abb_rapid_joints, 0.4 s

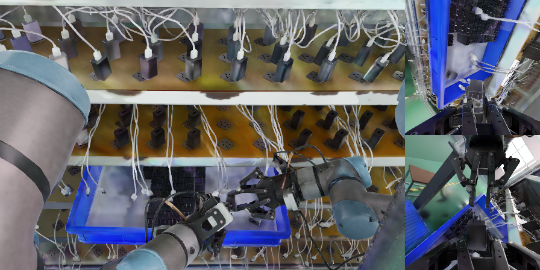R joints 80 -76 150 -152 -28 22, 349 -92 -32, 8 88 -47, 59 34 73, 37. L joints -4 -62 146 -221 -42 23, 296 -59 4, 70 -54 -47, 64 18 74, 24. Camera -110 6 661, 71 -2 -70, -1 -100 1
T_ROB_R: MoveAbsJ [79.7,-76.5,149.6,-152.1,-28.4,22.4], vmax, fine, tool0;
T_ROB_R: g_MoveTo 37.0;
T_ROB_L: MoveAbsJ [-4.2,-61.7,146.5,-220.6,-42.4,22.5], vmax, fine, tool0;
T_ROB_L: g_MoveTo 23.8;

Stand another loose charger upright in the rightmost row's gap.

T_ROB_R: MoveAbsJ [79.7,-76.8,149.4,-150.7,-28.0,22.3], vmax, fine, tool0;
T_ROB_R: g_MoveTo 0.4;
T_ROB_L: MoveAbsJ [-4.2,-62.0,146.3,-220.4,-42.3,22.4], vmax, fine, tool0;
T_ROB_L: g_MoveTo 23.7;
